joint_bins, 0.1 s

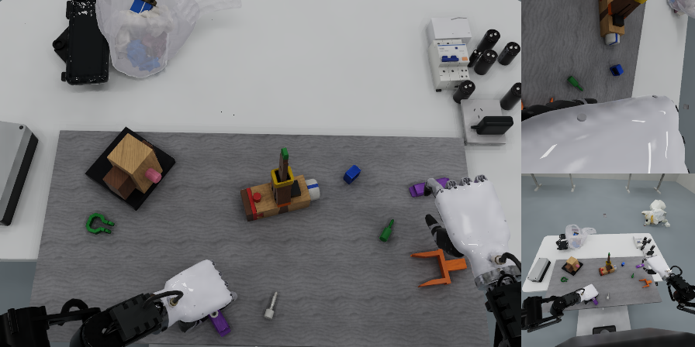R joints 56 -67 -13 116 -115 -31 -44, 404 -249 197, 40 49 -77, 83 17 54, 30, tips -56 113 185, -63 167 204, -63 120 151, -83 124 141, -103 129 132. L joints -35 33 -3 -100 130 -4 12, 254 87 38, -27 -20 -94, 59 -81 0, 20, tips 37 115 187, 39 174 198, 43 127 147, 64 131 139, 85 135 132. Camera 150 3 977, 36 1 -93, 2 -100 0

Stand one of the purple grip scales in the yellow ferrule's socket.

128 128 128 128 128 128 128 95 128 128 128 128 128 128 128 128 128 128 128 128 128 128 128 127 128 128 127 128 127 129 0 128 128 128 128 128 128 128 128 128 128 128 128 128 128 128
